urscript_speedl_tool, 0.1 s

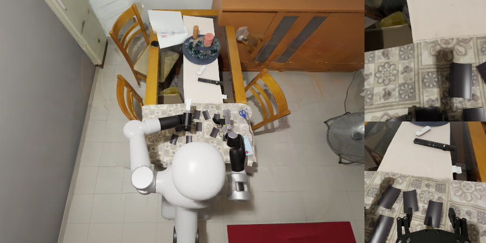R 288 1141 408, -11 59 80, 99 0 14, 69. L 45 1241 417, 2 95 30, 100 0 -9, 60. Camera 1278, 1 95 31, 100 -1 0

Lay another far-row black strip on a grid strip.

speedl(in_tool([0.000, 0.000, 0.000, 0.00, 0.00, 0.00]), a=5) # right
rq_move(0) # right
speedl(in_tool([0.014, 0.004, 0.050, 0.00, 0.00, 0.00]), a=5) # left
rq_move(32) # left
